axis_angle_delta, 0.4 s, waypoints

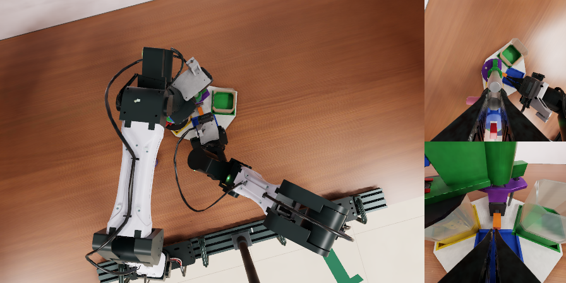R 369 23 29, 87 6 -49, 7 -100 -1, 5. L 417 47 170, 15 -32 -93, -90 -44 1, 18. Camera 263 22 888, 4 -1 -100, -26 -97 0

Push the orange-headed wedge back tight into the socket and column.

right position: 1.2 -0.1 -0.3; rotation: -0.96 0.00 -0.29 0.3; gripper: 0.5
left position: -0.2 0.0 -0.1; rotation: -0.77 0.58 -0.26 0.2; gripper: 1.5
